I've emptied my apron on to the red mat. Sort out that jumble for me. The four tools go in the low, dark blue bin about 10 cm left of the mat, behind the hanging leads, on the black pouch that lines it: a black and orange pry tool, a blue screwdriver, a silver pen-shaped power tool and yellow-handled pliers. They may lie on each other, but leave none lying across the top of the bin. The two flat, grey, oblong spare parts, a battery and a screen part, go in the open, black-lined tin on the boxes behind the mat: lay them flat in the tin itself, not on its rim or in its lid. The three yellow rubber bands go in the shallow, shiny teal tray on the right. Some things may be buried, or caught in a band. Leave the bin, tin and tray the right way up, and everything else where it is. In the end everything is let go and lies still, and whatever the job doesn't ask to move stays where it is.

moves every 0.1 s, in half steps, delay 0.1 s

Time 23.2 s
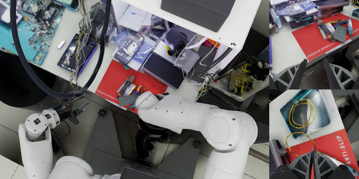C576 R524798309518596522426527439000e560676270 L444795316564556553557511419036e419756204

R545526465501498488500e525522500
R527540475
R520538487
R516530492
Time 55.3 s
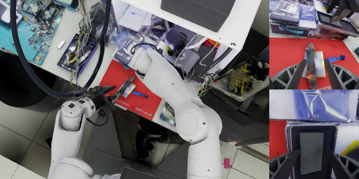C576 R520794356519594528552466578054e545697276 L479796329564554554574473439038e425763214

hold
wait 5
R496488497 L505508504
R491478496 L509516509500498500500
R479468473 L523532518502496499500
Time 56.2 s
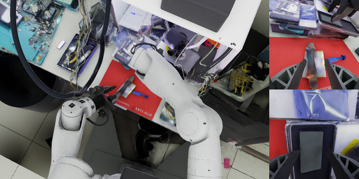C576 R520793355519594528552466578054e545695276 L479797329564554554575473439038e425763215

R471462449 L533546524502494499500
R468470413e537436490 L533546521
R472480390e542438485 L530536518499498498500
R496490385499492512500 L519530515
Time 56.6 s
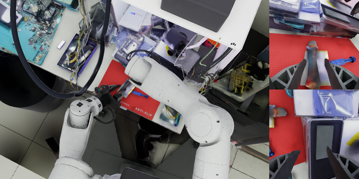C576 R516787346519594529554466577054e550688275 L484805333563554557576473441038e429765217

R512492390503488528500 L514524510
R543494401505486545489 L507518505
R549498404505482556489e672482401 L504512503
R569502408502484560488e665504376 L503506501500500500462
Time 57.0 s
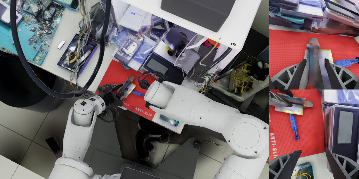C576 R520785323492594533553476581046e579680262 L486810335563554557577472442038e432767220

R569502408502484560492 L502502499500500500462
R565504421502488551491 L502500499501500502473
R554504431502490542495 L502500499501500502473
R538502456501494529500e545536422 L504492498502500499473
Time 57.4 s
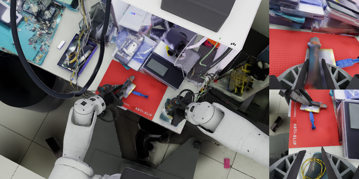C576 R532785306451581533549495587033e605683238 L486811335562554557577473442028e432767220

R525504474500498518500e525528453 L504484498
R506500490500498509500 L500468496
R505504497 L497454495
L494448489
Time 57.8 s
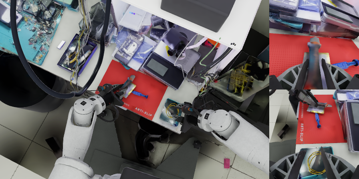C576 R537785302441574532547500588032e611688228 L487806335562553557577472442028e432767219

L494446485
L495460487
L495474491
L496492493
